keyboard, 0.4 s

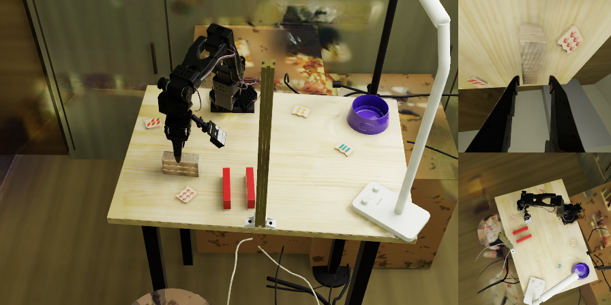R -103 923 856, -1 100 -1, -12 -1 -99, 34. Camera 991, 0 74 67, 100 1 0

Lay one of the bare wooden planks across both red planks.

> d3 f3 e1 z3
